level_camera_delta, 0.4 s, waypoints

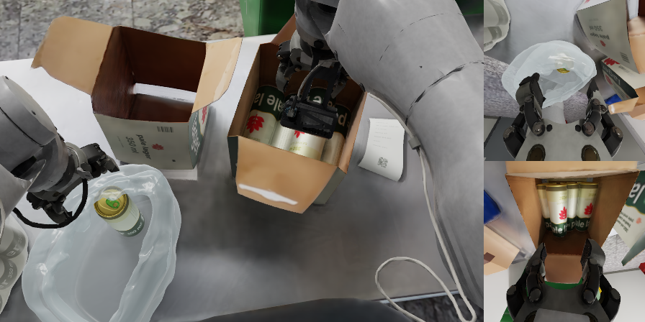R 103 642 364, 0 100 -1, -95 0 30, 69. L -225 671 213, 7 99 11, 75 -12 65, 85. Camera 912, 0 94 35, 100 0 0

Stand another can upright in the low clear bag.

R500500500500500500501 L520458484522547488501
